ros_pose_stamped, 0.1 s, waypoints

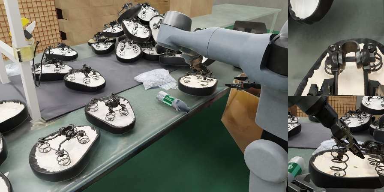R 367 -217 176, 96 13 -24, 14 -99 2, 103. L 571 -243 136, 23 -64 -73, -97 -21 -13, 49. Camera -161 756 661, 69 -53 -49, -61 -79 1
right_pose: {position: {x: 0.3665, y: -0.2173, z: 0.1757}, orientation: {x: -0.785, y: -0.062, z: -0.615, w: 0.037}}
right_gripper: {position: 0.1032}
left_pose: {position: {x: 0.5709, y: -0.2433, z: 0.1357}, orientation: {x: 0.709, y: -0.602, z: 0.319, w: 0.181}}
left_gripper: {position: 0.0493}

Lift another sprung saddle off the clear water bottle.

right_pose: {position: {x: 0.3666, y: -0.2171, z: 0.1756}, orientation: {x: -0.785, y: -0.062, z: -0.615, w: 0.037}}
left_pose: {position: {x: 0.5764, y: -0.2470, z: 0.1419}, orientation: {x: 0.709, y: -0.596, z: 0.328, w: 0.184}}
left_gripper: {position: 0.0080}
